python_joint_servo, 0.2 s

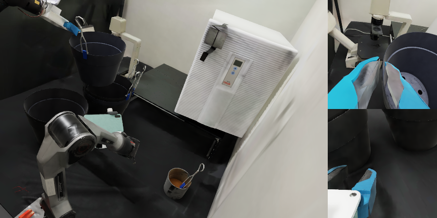R joints -15 88 -40 67 64 21, 299 -121 72, 34 75 -57, 86 -50 -14, 42. L joints -23 99 -135 20 69 111, 504 137 408, 89 -16 -44, -7 -98 20, 2. Camera -262 -538 775, 81 21 -55, 42 -86 28
right.servo_j([-0.256, 1.534, -0.698, 1.167, 1.121, 0.375])
right.gripper.move(0.042)
left.servo_j([-0.410, 1.721, -2.349, 0.342, 1.196, 1.942])
left.gripper.move(0.002)

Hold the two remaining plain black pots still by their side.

right.servo_j([-0.256, 1.584, -0.679, 1.197, 1.135, 0.341])
left.servo_j([-0.469, 1.748, -2.411, 0.424, 1.135, 1.894])
left.gripper.move(0.000)
